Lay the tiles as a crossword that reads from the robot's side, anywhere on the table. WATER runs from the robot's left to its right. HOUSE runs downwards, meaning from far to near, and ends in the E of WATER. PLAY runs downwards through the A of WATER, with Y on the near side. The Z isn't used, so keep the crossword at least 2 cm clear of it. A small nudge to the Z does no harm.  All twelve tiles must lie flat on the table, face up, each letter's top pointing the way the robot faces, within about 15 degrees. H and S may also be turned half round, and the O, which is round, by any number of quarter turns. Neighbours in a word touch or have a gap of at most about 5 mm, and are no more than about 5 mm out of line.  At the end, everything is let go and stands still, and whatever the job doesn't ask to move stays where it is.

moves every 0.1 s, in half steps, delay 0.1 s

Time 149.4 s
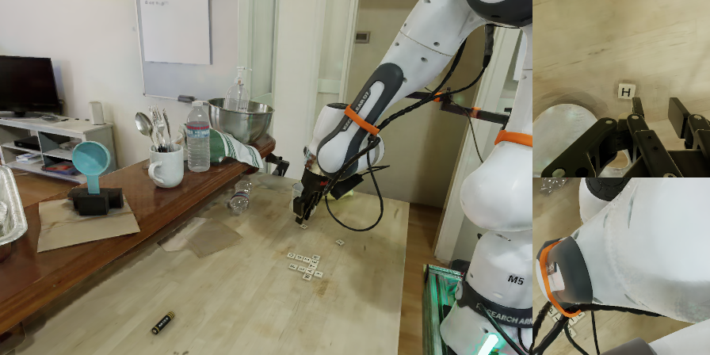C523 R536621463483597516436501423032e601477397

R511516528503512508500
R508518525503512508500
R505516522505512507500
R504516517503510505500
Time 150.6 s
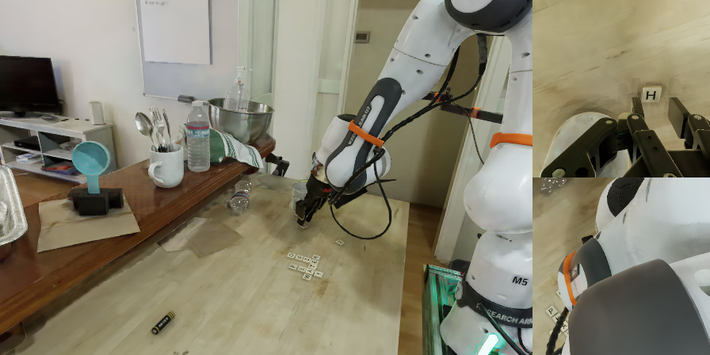C523 R538625468478595522429500429032e599479403

R499506504
R499506504
R499506504
R499506504
R498504506
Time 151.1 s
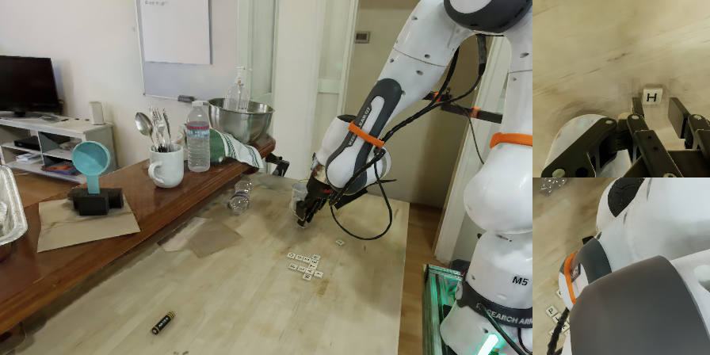C523 R538626468478595522429500429032e598479403

R496502505
R496500505
hold
hold
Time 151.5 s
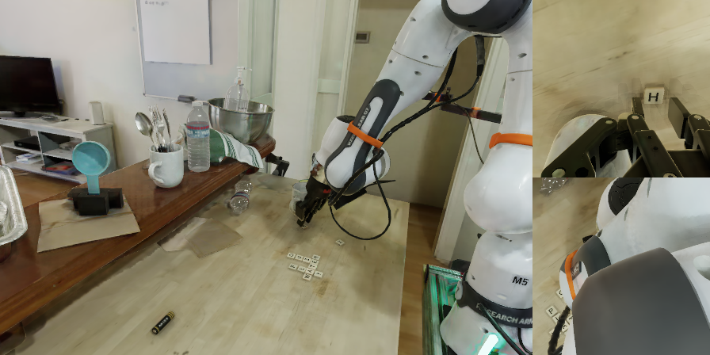C523 R538626469478595522429500429032e598480404

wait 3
R501506498
R500512497
R500512497
R500510497
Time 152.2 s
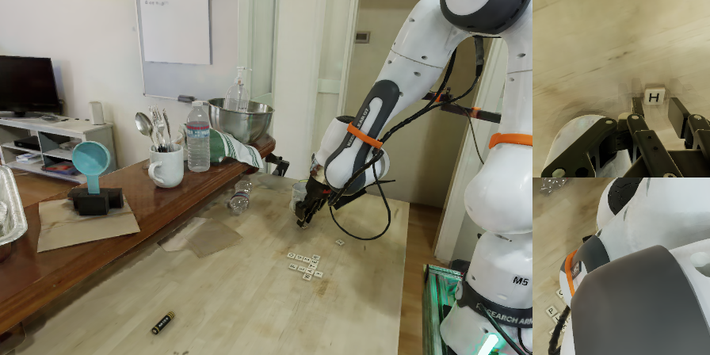C523 R538627469478595522429500429032e598480405

R500506500
R500504500
R502504501
hold
